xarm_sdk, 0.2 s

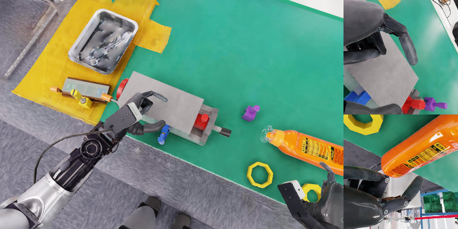R 378 -272 110, 55 28 -79, 82 -35 45, 98, tips 44 67 148, 60 164 151, 32 95 72, 10 104 72, -13 111 70. L 349 176 186, 39 -91 -15, -92 -40 -1, 51, tips 44 -119 122, 46 -143 152, 18 -97 70, -3 -104 71, -18 -108 68. Camera 203 77 759, 25 12 -96, 45 -89 0
right.set_servo_cartesian([377.5, -272.4, 110.0, 150.2, -25.1, 80.4])
right.set_gripper_position(850)
right.move_thumb(44.1, 67.4, 148.5)
right.move_index(59.7, 164.2, 150.6)
right.move_middle(32.3, 95.3, 71.7)
right.move_ring(9.9, 104.0, 72.4)
right.move_little(-13.2, 111.4, 70.1)
left.set_servo_cartesian([349.0, 176.4, 186.3, -175.3, -81.1, -71.3])
left.set_gripper_position(445)
left.move_thumb(44.3, -118.6, 121.8)
left.move_index(46.0, -142.8, 152.1)
left.move_middle(18.1, -96.7, 69.6)
left.move_ring(-2.6, -103.7, 70.8)
left.move_little(-18.5, -107.7, 67.7)

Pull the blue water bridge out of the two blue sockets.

left.set_servo_cartesian([290.6, 191.5, 159.7, -179.6, -74.1, -69.6])
left.set_gripper_position(301)
left.move_thumb(42.2, -124.4, 111.2)
left.move_index(45.1, -136.2, 150.4)
